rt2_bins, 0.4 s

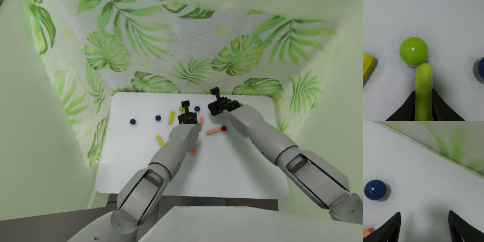R 645 -108 66, 53 29 -79, 47 -88 0, 55. L 595 49 17, 59 12 -80, 20 -98 0, 18. Base. Head 0 66. Camera 159 63 984, 39 1 -92, 0 -100 -1

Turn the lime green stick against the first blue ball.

0 128 128 128 128 128 128 96 129 127 127 128 128 128 224 128 128 128 128 128
